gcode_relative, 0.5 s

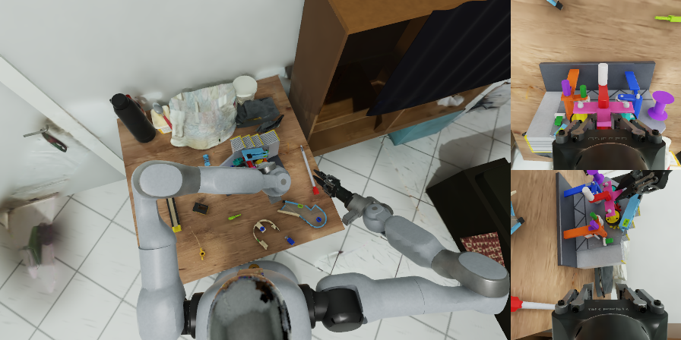R 457 -288 170, 75 59 -30, 34 4 94, 34. L 487 -35 192, 47 17 -87, -34 94 0, 22. Camera 78 -21 1264, 36 -2 -93, -8 -100 -1

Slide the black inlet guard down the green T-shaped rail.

T1 G91 G1 X-15.2 Y60.2 Z-28.2 A-12.7 B-3.5 C14.4 S56.4
T2 G91 G1 X-19.0 Y-7.1 Z35.6 A-0.1 B0.0 C0.0 S36.5
